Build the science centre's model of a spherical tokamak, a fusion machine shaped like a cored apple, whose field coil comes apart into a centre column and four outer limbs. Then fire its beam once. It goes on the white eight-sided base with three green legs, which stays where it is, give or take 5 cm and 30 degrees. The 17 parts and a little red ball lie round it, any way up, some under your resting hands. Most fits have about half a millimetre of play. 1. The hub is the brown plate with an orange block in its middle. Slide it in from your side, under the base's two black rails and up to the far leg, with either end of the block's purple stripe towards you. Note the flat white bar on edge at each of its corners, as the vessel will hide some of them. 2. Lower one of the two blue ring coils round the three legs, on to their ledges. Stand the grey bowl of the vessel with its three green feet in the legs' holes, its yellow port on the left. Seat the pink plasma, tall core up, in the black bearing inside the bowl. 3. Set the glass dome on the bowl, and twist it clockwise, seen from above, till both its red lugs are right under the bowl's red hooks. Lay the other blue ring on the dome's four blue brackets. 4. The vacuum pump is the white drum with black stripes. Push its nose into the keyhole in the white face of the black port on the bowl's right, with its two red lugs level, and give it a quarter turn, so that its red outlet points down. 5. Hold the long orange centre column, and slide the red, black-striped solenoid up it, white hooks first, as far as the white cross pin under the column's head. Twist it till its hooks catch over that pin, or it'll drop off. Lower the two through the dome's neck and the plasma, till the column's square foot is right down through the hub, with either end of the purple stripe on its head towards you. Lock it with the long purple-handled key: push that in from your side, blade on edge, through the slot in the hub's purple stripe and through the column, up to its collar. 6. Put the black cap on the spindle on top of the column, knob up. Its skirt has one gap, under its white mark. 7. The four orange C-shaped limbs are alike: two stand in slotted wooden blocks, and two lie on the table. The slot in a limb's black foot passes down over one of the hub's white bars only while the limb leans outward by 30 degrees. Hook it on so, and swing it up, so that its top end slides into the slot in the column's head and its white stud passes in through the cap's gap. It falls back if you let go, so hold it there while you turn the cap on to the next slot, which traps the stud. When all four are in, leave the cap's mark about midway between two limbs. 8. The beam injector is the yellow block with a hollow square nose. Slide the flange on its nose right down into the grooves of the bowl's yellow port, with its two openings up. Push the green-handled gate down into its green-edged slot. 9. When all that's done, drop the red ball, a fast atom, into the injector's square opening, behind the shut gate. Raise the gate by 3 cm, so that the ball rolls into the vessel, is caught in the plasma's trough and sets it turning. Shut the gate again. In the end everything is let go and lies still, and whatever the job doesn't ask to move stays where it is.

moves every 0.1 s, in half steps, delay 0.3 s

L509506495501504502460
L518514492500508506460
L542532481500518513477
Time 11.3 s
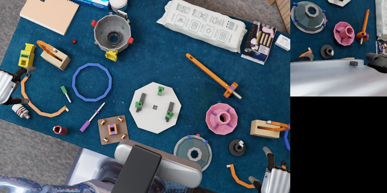C581 R597781241465576554529454584099e595715161 L406774305572569509528459587098e367706242

L560548471501524516493
L576560462500530519500
L583566459499534522500
L589568457499536522500
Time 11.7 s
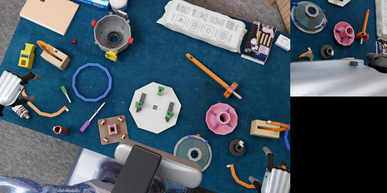C581 R597781241465576554529454584099e595715161 L412779303567574503539460583053e367707244

L588568455500536523500
L588568455500536523500
L590568455500536523500
L590568455500536523500
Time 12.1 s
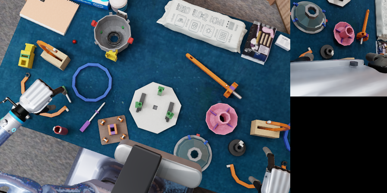C581 R597781241465576554529454584099e595715161 L430792295553584490564468569051e369714250

L590566453499538522500
L588566455500538523500
L589566457502536525500
L586554460501532521500
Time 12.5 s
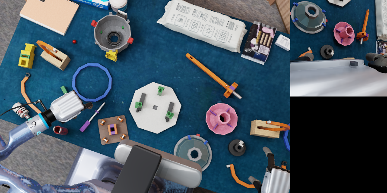C581 R597781241465576554529454584099e595715161 L448806286533592480585480549051e374720258

L576546463499530517500
L554532478499522511500
L534520488500514506500
L513508500503504503500
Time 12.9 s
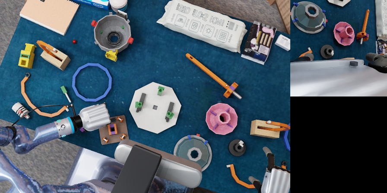C581 R597781241465576554529454584099e595715161 L465820278511596475596496527051e382727268

L506500500
hold
L504498501
L503498503
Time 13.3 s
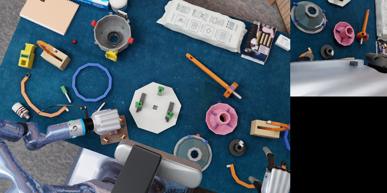C581 R597781241465576554529454584099e595715161 L470823275504597475598500518051e387730271

L503498503
hold
hold
hold
L501514497
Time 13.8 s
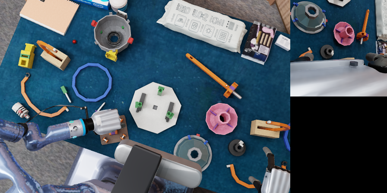C581 R597781241465576554529454584099e595715161 L471823275505597475598500519051e387731271

L502526495
L500526494
L498522494
L496516495
L496516495
L496516495
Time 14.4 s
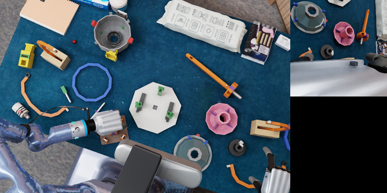C581 R597781241465576554529454584099e595715161 L472827275506597475598499519051e388734271

L495518491
L496516493
L496516493
L494510496
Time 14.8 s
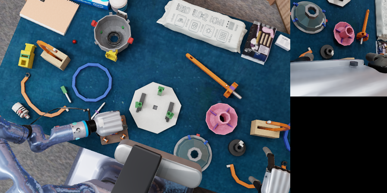C581 R597781241465576554529454584099e595715161 L472829274505597475598499519051e388736271

L494506496
L494504496
L494504496
L496504495
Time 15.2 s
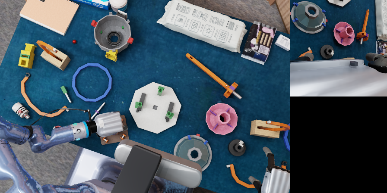C581 R597781241465576554529454584099e595715161 L472831274505597475598499519051e388738270

L496504495
L497502497
hold
hold
hold
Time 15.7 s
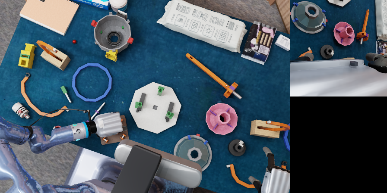C581 R597781241465576554529454584099e595715161 L472832273505597475598500519051e388738270

L500500500500500500460
L500500500500500500460
L500500500500500500475
L500500500498500501474
L500500500498500501474
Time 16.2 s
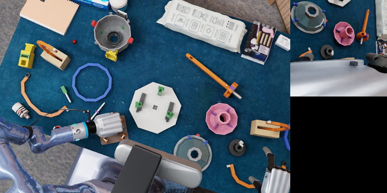C581 R597781241465576554529454584099e595715161 L472832273505597475598500519031e388738270

L500494500
L500488500
L506468500500504500490
L515450501
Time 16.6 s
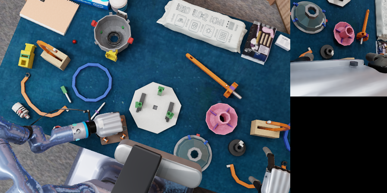C581 R597781241465576554529454584099e595715161 L471832273505597474598500519031e388737270

L550436504501516497490
L582430504501530496490
L604442507502538495490
L609460509503540497490
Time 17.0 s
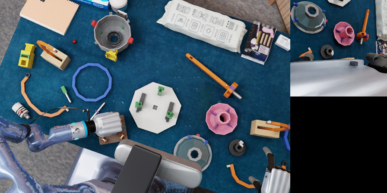C581 R597781241465576554529454584099e595715161 L472826273502596474599502516031e390732273

L610472513506542498490
L611476517508542497490
L581510515506532498490
L549540515506520498490
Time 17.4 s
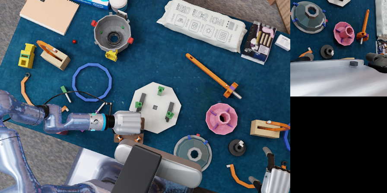C581 R597781241465576554529454584099e595715161 L491816273497596472599500490031e406723282

L518552511504508501490
L507544508
L501530504
L501518502
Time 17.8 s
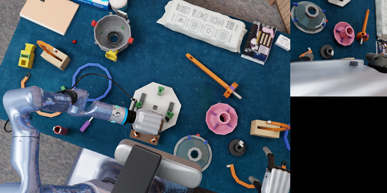C581 R597781241465576554529454584099e595715161 L506820274492596475596500471031e425724285

L504506501
hold
hold
hold
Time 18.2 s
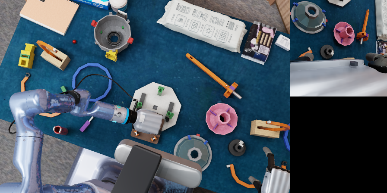C581 R597781241465576554529454584099e595715161 L506826275492597476596500470031e427730285

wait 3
L502502499
L504504501
L503510501499502498490
L503516501
L505512515
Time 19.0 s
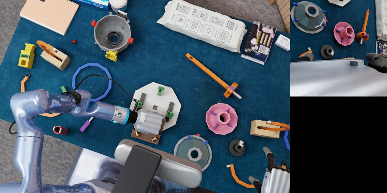C581 R597781241465576554529454584099e595715161 L506826275493597476595500470032e427731285

L508504529
L510500537
L509502533
L508500529
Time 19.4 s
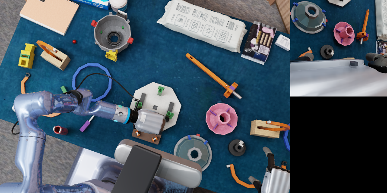C581 R597781241465576554529454584099e595715161 L507829276493596474595499470032e429733284

L505500520
L506500517
L506500517
L506500517
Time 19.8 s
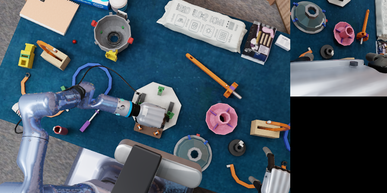C581 R597781241465576554529454584099e595715161 L509829281493597475595499470032e432734284

L505500515
L506500517
L503500514
L501500510
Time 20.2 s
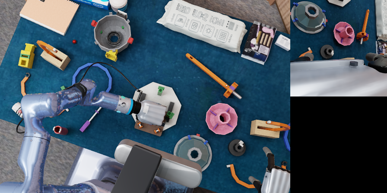C581 R597781241465576554529454584099e595715161 L510829284493597475595499469032e433735284

L502498506
hold
hold
L501500502499500498522
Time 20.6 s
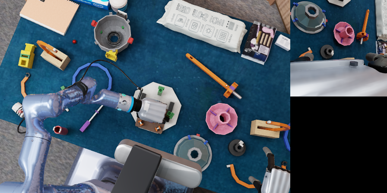C581 R597781241465576554529454584099e595715161 L510829285493597475595499469032e434735283

L501500502499500498522
L501498502500498500516
L498502501500498500505
hold
hold
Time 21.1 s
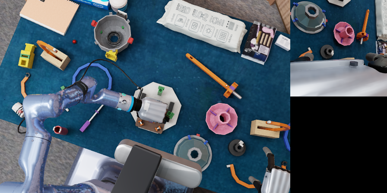C581 R597781241465576554529454584099e595715161 L510828286494597475595498469040e434735283

hold
L502494499
L502488499
L498480488
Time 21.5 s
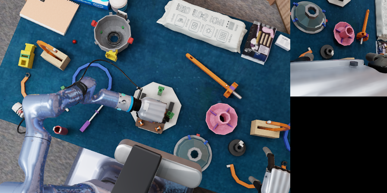C581 R597781241465576554529454584099e595715161 L510829286494597475595498470041e434735283

L494474475
L486484446499500503500
L481496431
L480500429495500504500
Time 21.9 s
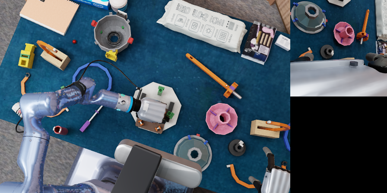C581 R597781241465576554529454584099e595715161 L510826285494597476595498470041e432733284

L487518449
L492536463
L496542489
L503534516
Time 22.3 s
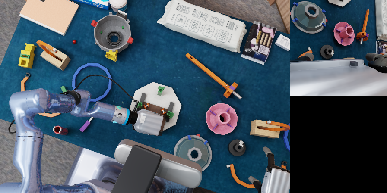C581 R597781241465576554529454584099e595715161 L506825273493597476595500470041e427730285

L504520537
L505510539
L508504542
L508504542
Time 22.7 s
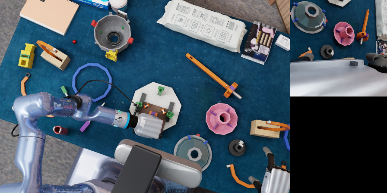C581 R597781241465576554529454584099e595715161 L507832272493596474595499470041e428736284

L505504534
L501504529
L499506517
L499504515
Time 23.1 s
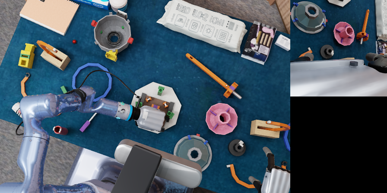C581 R597781241465576554529454584099e595715161 L509832279493596474595499470041e432737283

L494490496
L490476482
L488464466
L490462457
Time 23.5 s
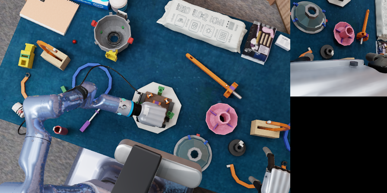C581 R597781241465576554529454584099e595715161 L510832282493597475595500470042e433736283

L493472467
L496482476
L497492491
hold
